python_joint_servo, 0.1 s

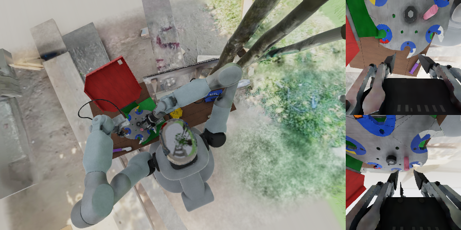R joints -108 -66 92 127 -73 17 11, 222 172 594, -12 69 -72, -99 -17 1, 39. L joints 48 67 -20 -130 -72 16 58, 254 299 605, 0 0 -100, -98 -18 0, 59. Camera 51 23 1626, 17 -7 -98, -37 -93 0
right.servo_j([-1.883, -1.155, 1.607, 2.220, -1.277, 0.305, 0.193])
right.gripper.move(0.039)
left.servo_j([0.846, 1.169, -0.342, -2.264, -1.262, 0.279, 1.004])
left.gripper.move(0.059)

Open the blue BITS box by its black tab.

right.servo_j([-1.830, -1.072, 1.591, 2.250, -1.243, 0.363, 0.221])
right.gripper.move(0.045)
left.gripper.move(0.060)
